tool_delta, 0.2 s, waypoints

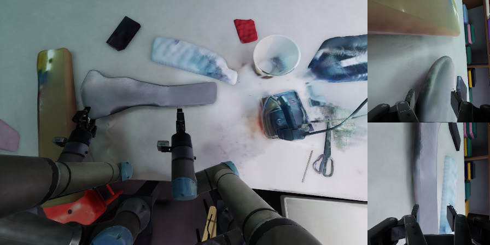R -30 597 104, -8 52 85, 4 -85 52, 46. L -447 635 121, -9 49 87, 8 -86 50, 58. Camera 692, -2 99 12, 100 2 0

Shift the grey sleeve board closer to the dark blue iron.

R500500500500500500500 L500500518500500500496
